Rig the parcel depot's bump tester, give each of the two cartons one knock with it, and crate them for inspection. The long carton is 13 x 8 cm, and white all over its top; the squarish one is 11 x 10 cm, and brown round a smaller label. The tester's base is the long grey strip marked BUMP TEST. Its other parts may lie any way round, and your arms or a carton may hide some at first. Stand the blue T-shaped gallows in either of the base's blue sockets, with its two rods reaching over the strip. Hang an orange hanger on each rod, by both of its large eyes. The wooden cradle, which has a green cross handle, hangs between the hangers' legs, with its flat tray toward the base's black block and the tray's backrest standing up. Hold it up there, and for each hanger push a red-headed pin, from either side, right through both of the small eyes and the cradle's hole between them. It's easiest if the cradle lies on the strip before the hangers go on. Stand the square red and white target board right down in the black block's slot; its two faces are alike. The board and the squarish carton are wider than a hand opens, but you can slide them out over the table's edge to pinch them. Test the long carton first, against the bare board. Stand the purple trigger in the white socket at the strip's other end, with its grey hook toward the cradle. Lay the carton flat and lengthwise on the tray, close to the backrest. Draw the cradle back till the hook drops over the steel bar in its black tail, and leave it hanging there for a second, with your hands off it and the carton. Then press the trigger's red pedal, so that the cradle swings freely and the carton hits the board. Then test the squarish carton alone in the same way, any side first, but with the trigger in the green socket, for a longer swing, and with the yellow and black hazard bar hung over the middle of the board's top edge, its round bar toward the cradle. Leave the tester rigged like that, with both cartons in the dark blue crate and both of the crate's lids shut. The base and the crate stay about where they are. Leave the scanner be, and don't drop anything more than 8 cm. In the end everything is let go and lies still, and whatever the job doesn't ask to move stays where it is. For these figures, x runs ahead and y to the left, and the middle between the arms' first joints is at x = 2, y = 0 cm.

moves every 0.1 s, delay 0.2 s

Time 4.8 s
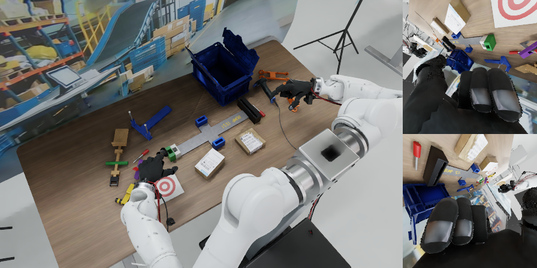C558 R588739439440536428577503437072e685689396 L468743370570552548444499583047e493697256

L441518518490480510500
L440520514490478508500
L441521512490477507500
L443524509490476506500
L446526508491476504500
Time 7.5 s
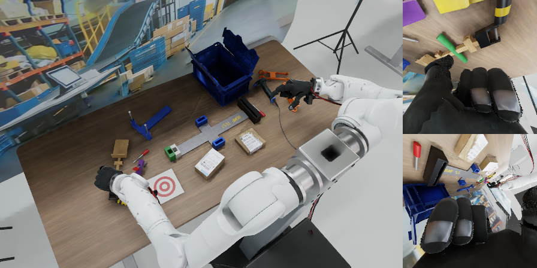C558 R588739439440536428577503437072e685689396 L407777369500586551400501499035e488716283

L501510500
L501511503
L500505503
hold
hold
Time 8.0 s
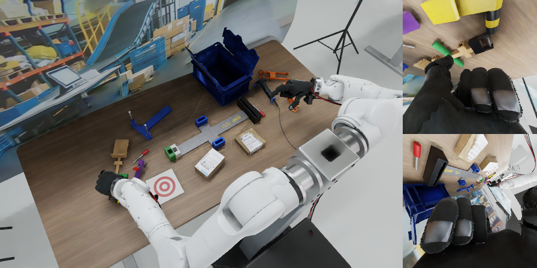C558 R588739439440536428577503437072e685689396 L407780367500586550400500499035e489716281

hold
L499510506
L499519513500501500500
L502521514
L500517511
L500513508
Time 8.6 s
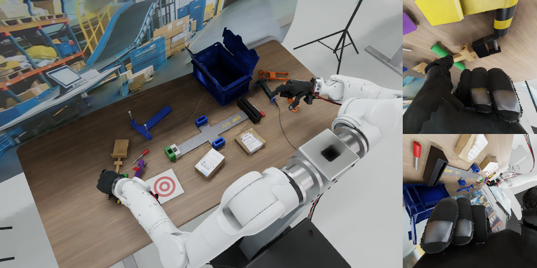C558 R588739439440536428577503437072e685689396 L407785370500586550400500500035e489718285

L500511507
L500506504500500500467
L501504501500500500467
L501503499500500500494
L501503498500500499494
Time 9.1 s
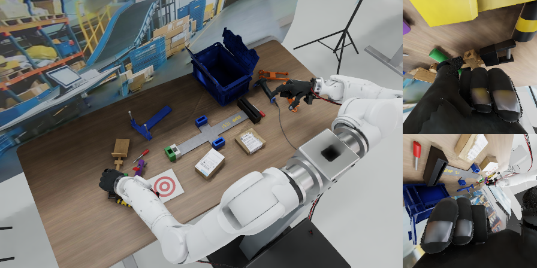C558 R588739439440536428577503437072e685689396 L406790374500586551400500500010e489720291

L502503498499500499494
L502489498
L501475499
L498463500
L496460501
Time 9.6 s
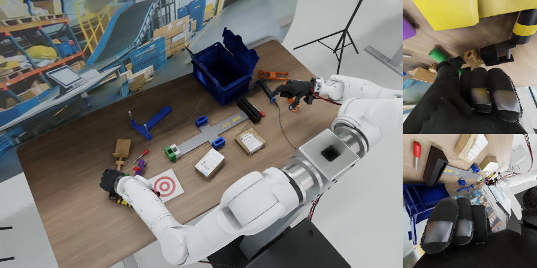C558 R588739439440536428577503437072e685689396 L408788373501587550400502500010e489720290

L497476501
L498490501
L499497500
L499497500
L499496500
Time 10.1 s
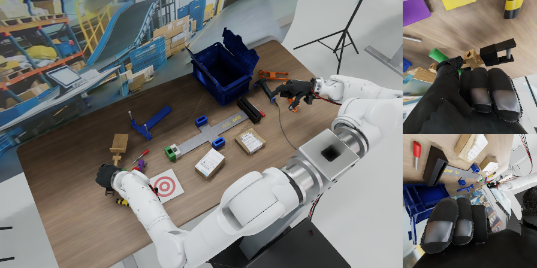C558 R588739439440536428577503437072e685689396 L407778373500587550400501500010e487716285

L498496500
L498497500
hold
hold
hold
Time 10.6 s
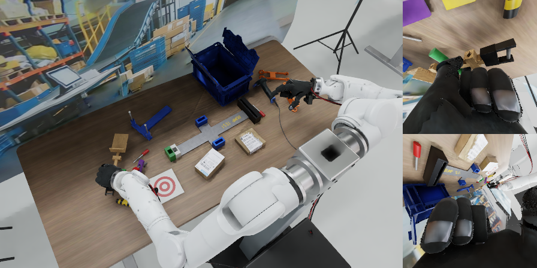C558 R588739439440536428577503437072e685689396 L407777373500587550400501500010e487716284

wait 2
L503492502500501500494
L506484503500503500494
L514468507501508500494
L521457509500511500494
L528457513500515501494
L533463516500517501494
L542479518499520500494
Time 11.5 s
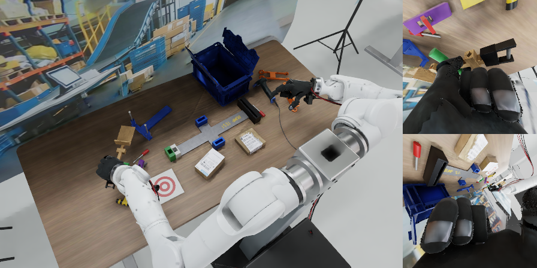C558 R588739439440536428577503437072e685689396 L414763377507586550401501512010e485710279

L546489522499522500494
L553498526499520499494
L558501530500518499494
L560500534500515500494
L561502536500513499494
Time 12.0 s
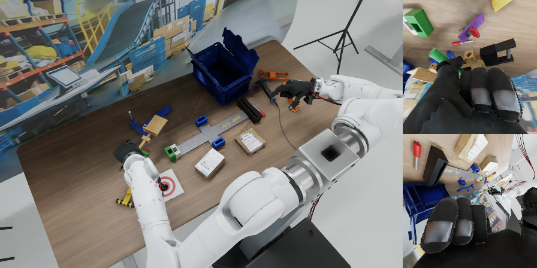C558 R588739439440536428577503437072e685689396 L437754388524586544411501546010e482705275

L562501538501512499494
L562501538501512499494
L562503538501512499494
L561505538500512499494
L561513537500511499494
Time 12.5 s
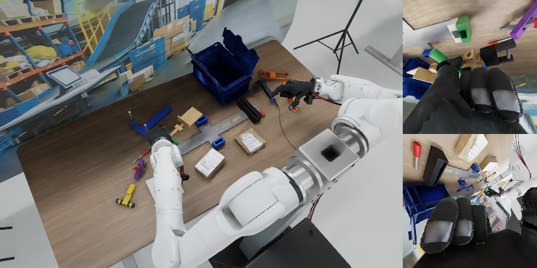C558 R588739439440536428577503437072e685689396 L466756406533587538424501565010e484713284

L558520537501511499494
L554531532500510498494
L550537530500509499494
L542536524499508499494
L536533520499506499494
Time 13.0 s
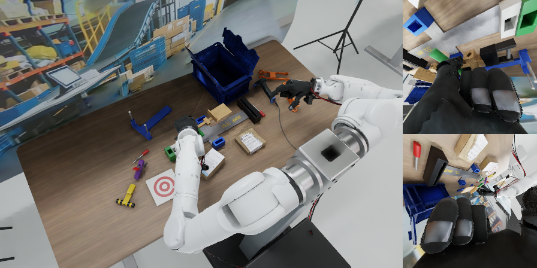C558 R588739439440536428577503437072e685689396 L492764422539586532436501577010e489722299

L520530513500503500494
L513531507
L505526502
L504520500
L503510500
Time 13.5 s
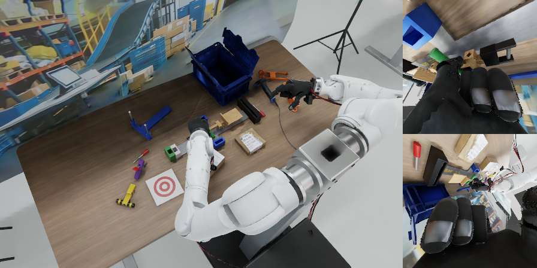C558 R588739439440536428577503437072e685689396 L506781430542586529443501582010e497727309

L503505500
L503501501
L503501500
L503501500
L502501500
L502501500
hold
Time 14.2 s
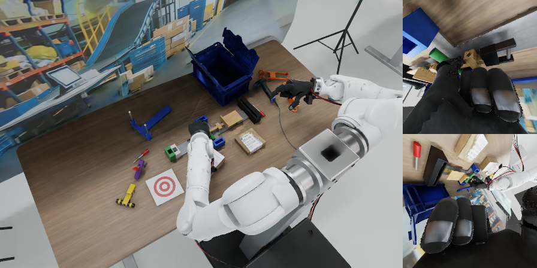C558 R588739439440536428577503437072e685689396 L506785430542586528443501582010e498728310

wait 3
L500502501
L500505502
L500505502
L500504502
L499503502
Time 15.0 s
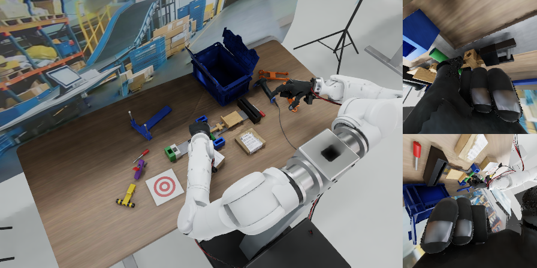C558 R588739439440536428577503437072e685689396 L507787430543586528443502582010e499728310

L499503501
L499504500
L500500500
L500500500
hold
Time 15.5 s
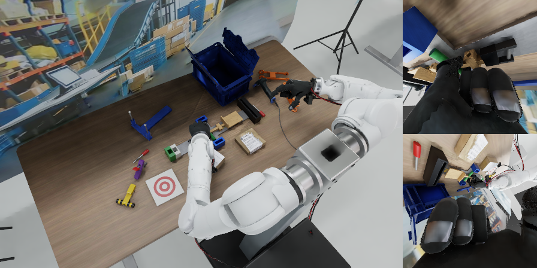C558 R588739439440536428577503437072e685689396 L507788431543586529443501582010e499728311

hold
hold
L500500500500500500528
L500500500501500500528
L500501500500500500516
hold
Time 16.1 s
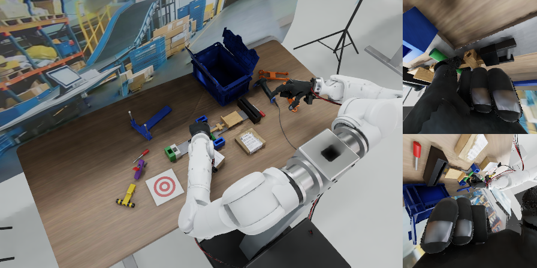C558 R588739439440536428577503437072e685689396 L507787431543586529443501582022e499728311

hold
hold
hold
L498497499
L497495499
L492484495
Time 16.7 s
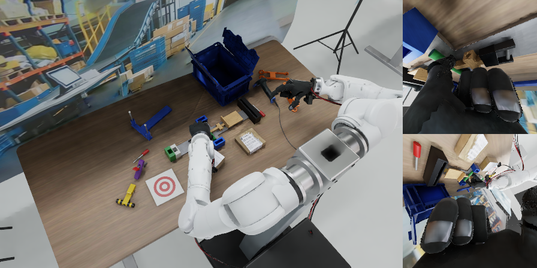C558 R588739439440536428577503437072e685689396 L507788431543586528443501582030e499728311

L486475491
L483470491
L483470490
L490482494
L495494498
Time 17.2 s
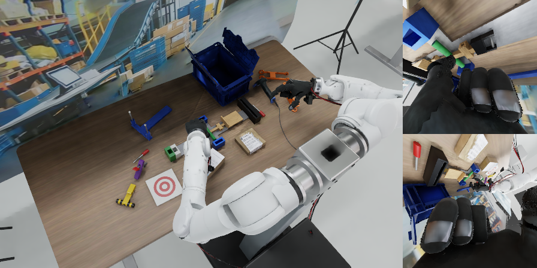C558 R588739439440536428577503437072e685689396 L503779429543586528443502582030e495726307

hold
hold
L496500499499501503500
L491500499498502506500
L480497501496505512500
L471496502494507518500
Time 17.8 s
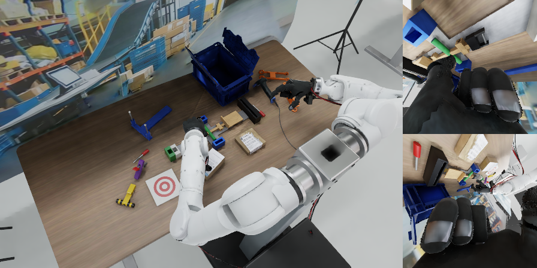C558 R588739439440536428577503437072e685689396 L500775427541587527444500583030e492724306

L462495503493507522506
L460495503493508524506
L459495503492509525505
L459495502491509525500
L459495503492509525500
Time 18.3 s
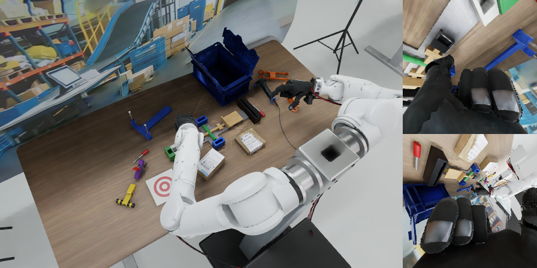C558 R588739439440536428577503437072e685689396 L484774428509599512457493590035e486719311

L459495503492509525500
L460496501491509525500
L459495502492508525500
L460496502492508524500
L461497501492508523500
